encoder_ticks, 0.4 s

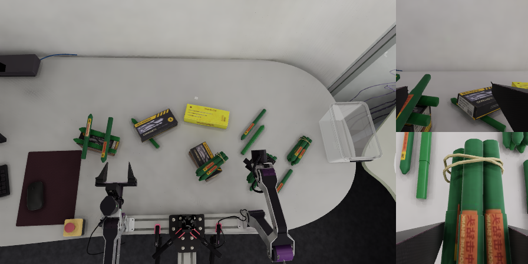R joints 4 64 47 -57 16 42, 219 -331 140, 26 -27 -93, -65 -76 4, 56. L joints -1 1 1 -2 0 -1, 239 289 194, 100 -1 -3, -1 -100 1, 88. Camera -7 14 1301, 33 -6 -94, -2 -100 5
2088,2780,2583,1398,2235,2530,56,2041,2059,2056,2024,2050,2042,88

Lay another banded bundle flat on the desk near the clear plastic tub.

1829,2729,2531,1482,2149,2289,15,2041,2059,2056,2024,2050,2042,88
